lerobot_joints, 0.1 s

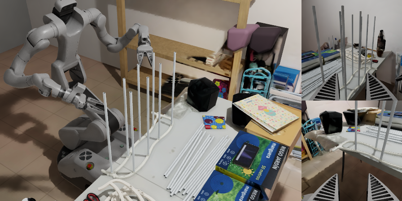R joints -107 -26 29 -146 17 -46 47, 276 -190 137, 65 57 -50, 66 -75 0, 58. L joints 80 26 -27 -141 -28 53 -53, 350 128 317, 63 -75 -21, -77 -64 0, 57. Base. Camera 1408 -1258 1246, -49 66 -56, 80 59 0
{"right_j1.pos": -107.2, "right_j2.pos": -26.2, "right_j3.pos": 28.8, "right_j4.pos": -145.6, "right_j5.pos": 17.0, "right_j6.pos": -46.2, "right_j7.pos": 47.3, "right_grip.pos": 48, "left_j1.pos": 80.4, "left_j2.pos": 26.0, "left_j3.pos": -27.0, "left_j4.pos": -141.5, "left_j5.pos": -27.9, "left_j6.pos": 53.4, "left_j7.pos": -53.5, "left_grip.pos": 48, "forward.pos": 0.0, "left.pos": 0.0, "turn_left.pos": 0.0}

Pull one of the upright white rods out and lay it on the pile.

{"right_j1.pos": -107.2, "right_j2.pos": -26.2, "right_j3.pos": 28.8, "right_j4.pos": -145.6, "right_j5.pos": 17.0, "right_j6.pos": -46.2, "right_j7.pos": 47.3, "right_grip.pos": 48, "left_j1.pos": 80.4, "left_j2.pos": 26.0, "left_j3.pos": -27.0, "left_j4.pos": -141.5, "left_j5.pos": -27.9, "left_j6.pos": 53.4, "left_j7.pos": -53.5, "left_grip.pos": 48, "forward.pos": 10.2, "left.pos": -0.4, "turn_left.pos": 0.0}
